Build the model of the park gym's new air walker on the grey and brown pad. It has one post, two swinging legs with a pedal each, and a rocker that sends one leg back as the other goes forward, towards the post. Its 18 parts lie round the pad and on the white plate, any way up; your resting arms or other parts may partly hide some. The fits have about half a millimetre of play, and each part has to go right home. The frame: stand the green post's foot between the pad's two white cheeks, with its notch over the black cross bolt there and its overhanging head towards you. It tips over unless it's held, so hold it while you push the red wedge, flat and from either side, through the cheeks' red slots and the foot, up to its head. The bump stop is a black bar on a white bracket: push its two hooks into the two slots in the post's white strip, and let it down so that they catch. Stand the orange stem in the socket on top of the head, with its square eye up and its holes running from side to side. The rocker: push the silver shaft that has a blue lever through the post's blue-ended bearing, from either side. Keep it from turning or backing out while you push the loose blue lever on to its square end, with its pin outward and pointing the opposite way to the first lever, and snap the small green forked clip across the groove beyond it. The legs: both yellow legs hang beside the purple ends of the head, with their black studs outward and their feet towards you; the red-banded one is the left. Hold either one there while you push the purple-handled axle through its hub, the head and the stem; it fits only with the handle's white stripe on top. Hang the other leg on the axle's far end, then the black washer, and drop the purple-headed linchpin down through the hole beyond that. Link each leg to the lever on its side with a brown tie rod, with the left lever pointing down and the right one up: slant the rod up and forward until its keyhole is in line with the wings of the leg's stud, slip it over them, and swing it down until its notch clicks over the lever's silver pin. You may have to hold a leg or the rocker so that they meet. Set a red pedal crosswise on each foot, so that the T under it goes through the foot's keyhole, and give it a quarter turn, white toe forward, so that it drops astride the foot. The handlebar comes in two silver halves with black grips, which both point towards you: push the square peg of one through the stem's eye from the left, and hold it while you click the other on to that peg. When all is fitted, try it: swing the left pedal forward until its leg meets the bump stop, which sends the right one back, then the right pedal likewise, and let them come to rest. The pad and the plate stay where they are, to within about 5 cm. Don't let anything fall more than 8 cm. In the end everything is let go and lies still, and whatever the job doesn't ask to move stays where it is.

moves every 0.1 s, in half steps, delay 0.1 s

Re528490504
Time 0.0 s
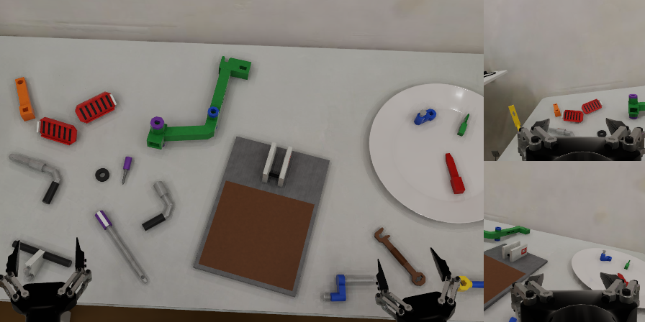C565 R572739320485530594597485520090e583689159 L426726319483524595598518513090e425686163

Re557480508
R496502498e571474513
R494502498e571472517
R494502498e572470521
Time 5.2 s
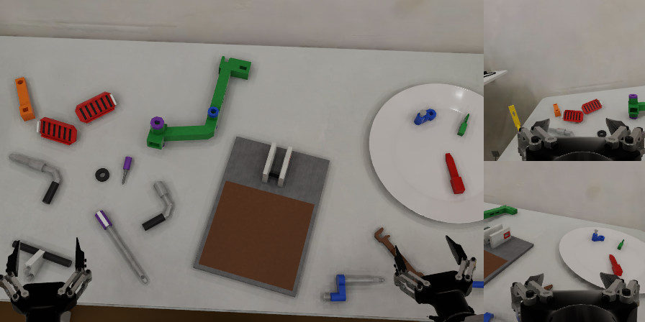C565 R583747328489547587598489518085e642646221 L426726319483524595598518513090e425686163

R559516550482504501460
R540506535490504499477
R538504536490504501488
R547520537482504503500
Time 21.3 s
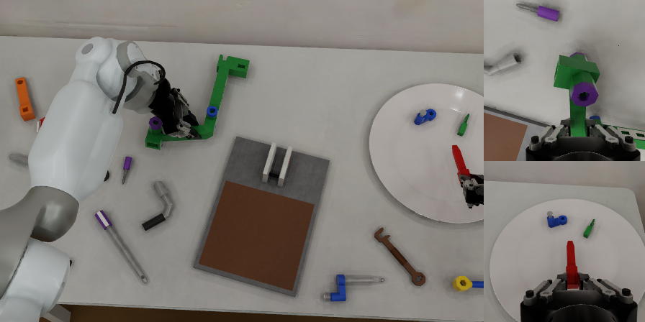C565 R611758364491575565599502511018e638656236 L482761386542591503488502599022e435683294

L504458506
L504474504
L504486504
L502494502
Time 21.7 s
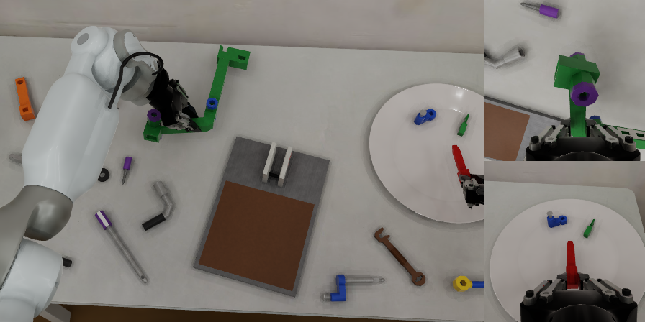C565 R611758364491575565599502511018e638656236 L483755386542591504489501599022e433683293

L500496502
L502496504
L502496504
L502496502
L502496502
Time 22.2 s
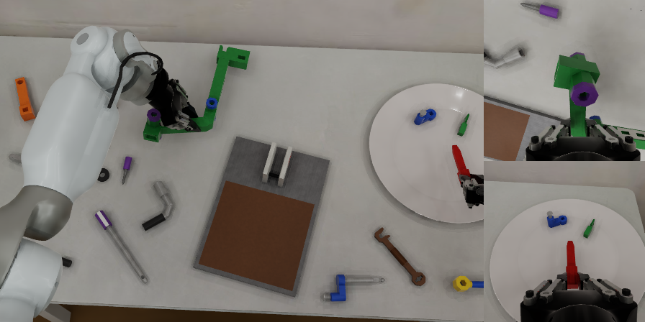C565 R611758364491575565599502511018e638655236 L483755386542591504489501599022e433683293

hold
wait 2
R488500501500492502490 L502496502504504506490
R474502504500484502490 L506494502511508509490
R460504507502476502490 L512492501517516515490
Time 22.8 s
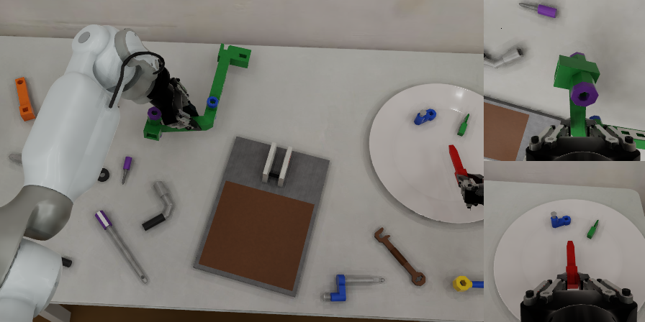C565 R609758364488575565599503515018e638656237 L483754387540591505490498600022e432683293

R446504506502470502490 L512492499521520519490
R440504506502466504490 L516486499525522520490
R439502510504464504490 L518486499525524520490
R441502510504462502490 L520486497525524520490e469498490
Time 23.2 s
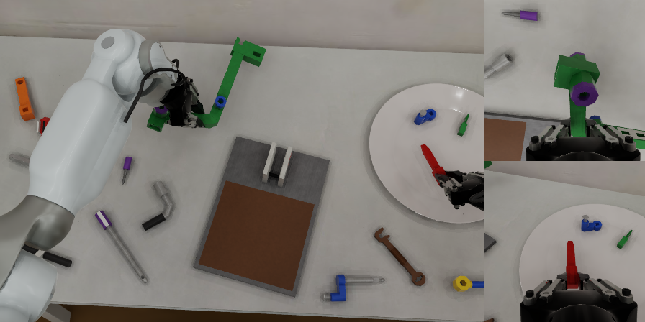C565 R597759365472573562593505537018e637657239 L485752387530594515505483598022e430686291

R438502508502462502490 L518486497527524520490e465494492
R439500510502464504490 L514486497528522522490
R437500510504464504490 L518484497528522522490
R438500508504464502490 L522486493527524520490
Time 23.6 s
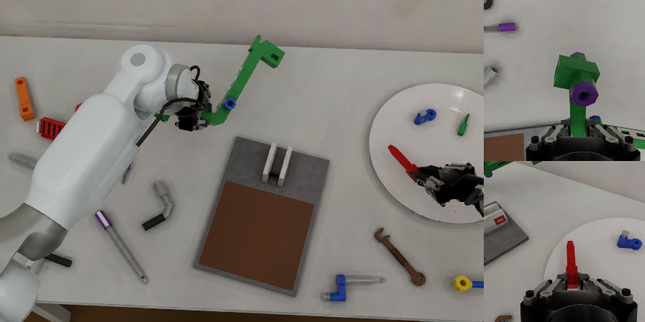C565 R584759366454571553579506561018e634659245 L488749387519594529524467591022e424686289

R438500506502462502490 L518486493527524520490
R436498508502462502490 L516486493525522520490e474492496
R437498510504464502490 L520484493525522520490e476490498
R434508508504464500490 L516482497528524522490
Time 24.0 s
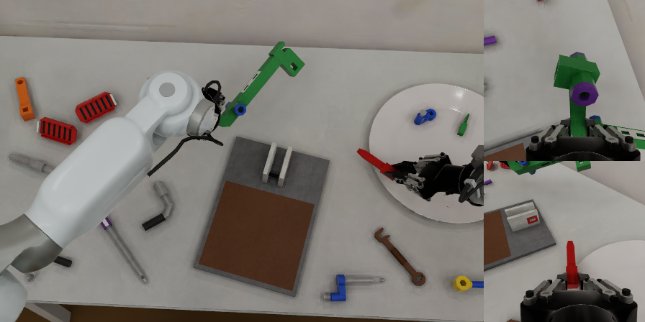C565 R571759366440569540559505580018e629661254 L491747386511589544543456579022e420686287

R434520504504462500490 L520482495527524520490
R434528504504464500490 L518482493527522520490
R438532504504468500490 L517484491527522518490
R452526501502474500490 L519484489527524518490
